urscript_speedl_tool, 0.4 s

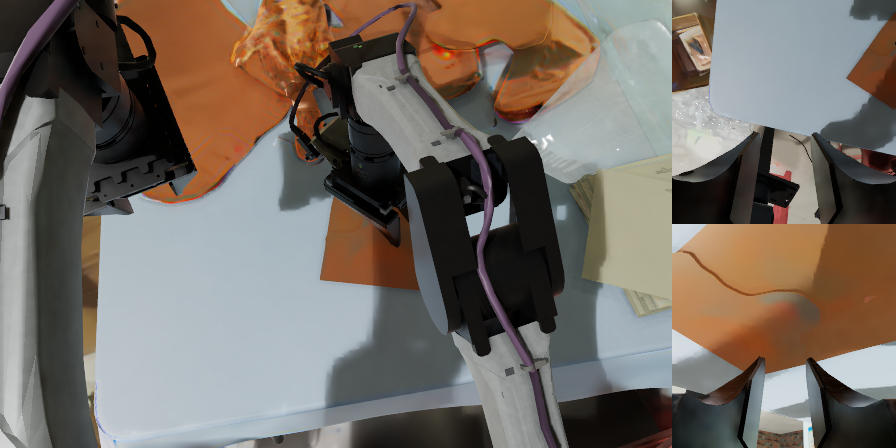R 37 691 405, 1 100 -6, 65 4 76, 34. L -193 437 302, -18 89 43, 92 0 39, 41. Camera 721, -6 86 51, 100 7 0

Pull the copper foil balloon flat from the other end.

speedl(in_tool([-0.007, -0.008, 0.027, 0.00, 0.01, 0.02]), a=5) # right
rq_move(157) # right
speedl(in_tool([0.000, 0.000, 0.000, 0.00, 0.00, 0.00]), a=5) # left
rq_move(137) # left
